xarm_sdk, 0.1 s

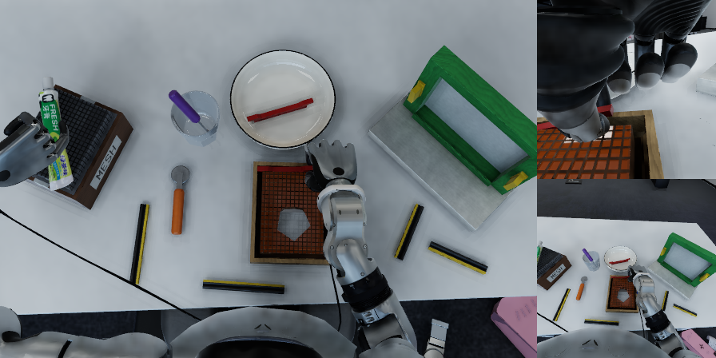R 322 -63 30, 10 37 -92, -99 0 -11, 9, tips 8 -80 133, 6 -103 133, 13 -74 87, 27 -78 83, 40 -81 75. L 326 339 169, 79 18 -59, 25 -97 3, 54, tips -9 62 136, -10 131 133, 5 79 82, 19 82 79, 34 82 75. Camera 61 -6 947, 25 1 -97, 4 -100 0
right.set_servo_cartesian([321.6, -63.2, 29.8, -173.5, 21.7, -87.5])
right.set_gripper_position(95)
right.move_thumb(8.5, -80.4, 132.9)
right.move_index(6.1, -103.2, 132.5)
right.move_middle(13.1, -74.0, 87.2)
right.move_ring(26.8, -78.0, 82.6)
right.move_little(39.8, -80.9, 74.6)
left.set_servo_cartesian([326.3, 338.6, 168.9, 176.8, -54.1, 16.9])
left.set_gripper_position(543)
left.move_thumb(-8.7, 62.3, 136.3)
left.move_index(-9.7, 131.2, 133.0)
left.move_middle(5.0, 78.8, 82.1)
left.move_ring(19.4, 82.4, 79.2)
left.move_little(33.9, 82.5, 75.2)

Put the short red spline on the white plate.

right.set_servo_cartesian([320.3, -61.6, 28.1, -173.7, 21.9, -87.3])
right.set_gripper_position(70)
right.move_thumb(8.4, -80.2, 133.0)
right.move_index(6.1, -103.4, 132.6)
left.set_servo_cartesian([326.4, 338.5, 168.8, 176.8, -54.0, 16.8])
left.set_gripper_position(582)
left.move_index(-9.7, 131.1, 133.0)
